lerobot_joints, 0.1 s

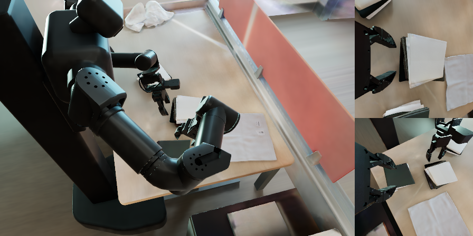R joints -68 -51 83 -112 -97 73 -12, 293 -135 199, -14 27 -95, 79 -55 -27, 60. L joints 12 23 -15 -120 42 78 27, 275 171 49, 28 -9 -96, -31 -95 0, 81. Camera 116 -663 1122, 15 57 -81, 97 -25 0
{"right_j1.pos": -67.8, "right_j2.pos": -51.4, "right_j3.pos": 82.7, "right_j4.pos": -112.1, "right_j5.pos": -96.8, "right_j6.pos": 73.0, "right_j7.pos": -11.7, "right_grip.pos": 57, "left_j1.pos": 11.7, "left_j2.pos": 23.0, "left_j3.pos": -14.8, "left_j4.pos": -119.6, "left_j5.pos": 42.4, "left_j6.pos": 78.1, "left_j7.pos": 27.4, "left_grip.pos": 77}

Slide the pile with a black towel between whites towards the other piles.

{"right_j1.pos": -68.1, "right_j2.pos": -51.5, "right_j3.pos": 83.3, "right_j4.pos": -112.2, "right_j5.pos": -97.1, "right_j6.pos": 72.5, "right_j7.pos": -11.9, "right_grip.pos": 57, "left_j1.pos": 13.1, "left_j2.pos": 22.5, "left_j3.pos": -6.3, "left_j4.pos": -129.6, "left_j5.pos": 56.4, "left_j6.pos": 89.2, "left_j7.pos": 37.0, "left_grip.pos": 77}
